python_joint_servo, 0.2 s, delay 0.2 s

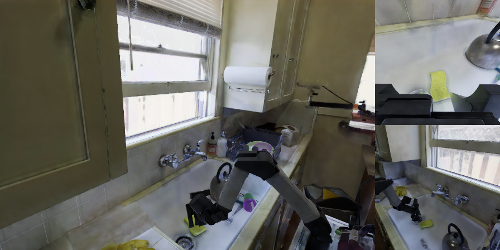R joints 21 137 63 28 43 33, 464 74 -88, 72 -45 -53, -52 -86 3, 74. Camera 34 699 612, 61 -75 -28, -77 -64 3
arm.servo_j([0.369, 2.389, 1.092, 0.492, 0.749, 0.579])
arm.gripper.move(0.074)

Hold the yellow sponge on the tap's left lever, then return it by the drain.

arm.servo_j([0.372, 2.345, 1.059, 0.490, 0.766, 0.595])
